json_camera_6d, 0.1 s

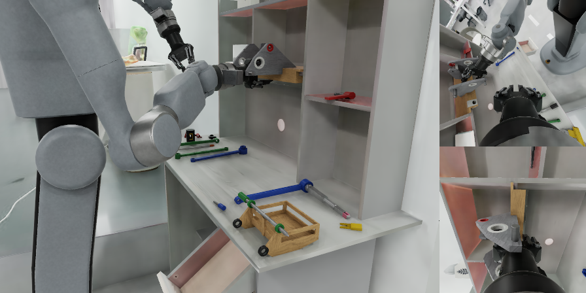R 176 -249 1106, 79 -19 58, 1 96 29, 50. L -90 -229 1133, 43 90 -4, -88 43 19, 18. Camera 410, 0 -96 -28
{"right": {"position": [0.176, -0.249, 1.106], "rotation": [0.612, 0.221, -0.759, 0.014, 0.957, 0.290], "gripper": 0.050}, "left": {"position": [-0.090, -0.229, 1.133], "rotation": [-0.193, 0.048, -0.980, -0.884, 0.426, 0.194], "gripper": 0.018}}

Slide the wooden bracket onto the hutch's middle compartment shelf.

{"right": {"position": [0.171, -0.245, 1.103], "rotation": [0.612, 0.221, -0.760, 0.008, 0.959, 0.285], "gripper": 0.050}, "left": {"position": [-0.089, -0.225, 1.145], "rotation": [-0.155, 0.074, -0.985, -0.900, 0.402, 0.171], "gripper": 0.047}}
